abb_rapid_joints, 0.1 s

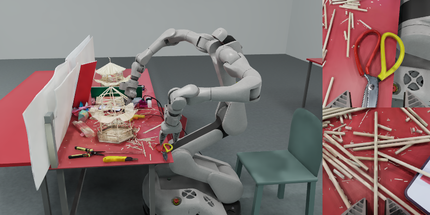R joints 41 -55 -148 -83 96 -29 12, 594 -353 23, 33 18 -93, 49 -87 0, 21. L joints 108 78 -32 -109 -19 16 -77, 355 336 92, 6 -46 -89, -99 -14 0, 64. Camera 539 1788 822, -10 -93 -34, -99 10 0
T_ROB_R: MoveAbsJ [40.8,-55.0,-147.9,-83.3,95.6,-29.0,12.4], vmax, fine, tool0;
T_ROB_R: g_MoveTo 20.9;
T_ROB_L: MoveAbsJ [107.9,77.8,-31.8,-109.0,-19.0,16.3,-77.4], vmax, fine, tool0;
T_ROB_L: g_MoveTo 64.3;

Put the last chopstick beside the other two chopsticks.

T_ROB_R: MoveAbsJ [40.8,-55.0,-147.9,-83.1,95.6,-29.0,13.0], vmax, fine, tool0;
T_ROB_R: g_MoveTo 16.5;
T_ROB_L: g_MoveTo 65.9;
